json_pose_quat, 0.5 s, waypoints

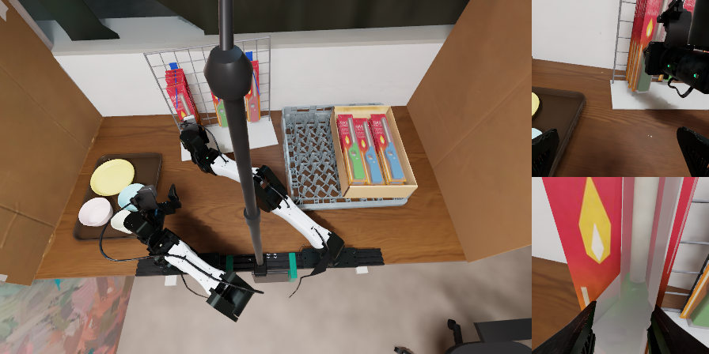R 518 266 181, 94 29 -15, 30 -95 2, 36. L 223 337 200, 99 6 -13, 7 -99 12, 91. Camera -186 -19 976, 49 -1 -87, -4 -100 -1
{"right": {"position": [0.518, 0.266, 0.181], "rotation": [0.092, -0.750, -0.122, -0.644], "gripper": 0.036}, "left": {"position": [0.223, 0.337, 0.200], "rotation": [0.021, 0.750, 0.067, 0.658], "gripper": 0.091}}

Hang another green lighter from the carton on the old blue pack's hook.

{"right": {"position": [0.521, 0.267, 0.178], "rotation": [0.091, -0.750, -0.113, -0.645], "gripper": 0.000}, "left": {"rotation": [0.022, 0.750, 0.067, 0.658]}}
